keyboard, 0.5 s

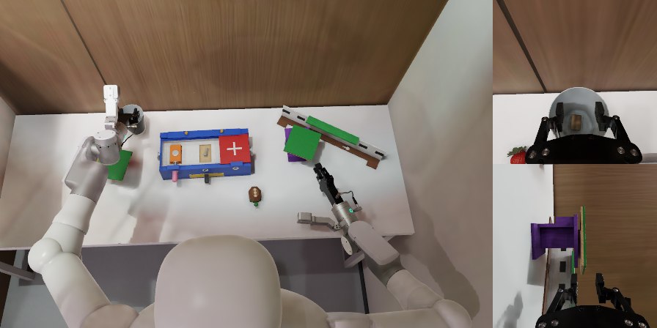R 248 1137 522, -40 0 92, 0 -100 0, 24. L -386 1105 718, -3 56 83, 100 1 3, 41. Camera 1228, 1 90 43, 100 -1 0

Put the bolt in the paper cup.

R> x1 L> d97 r2 s62 i2 e11 x17
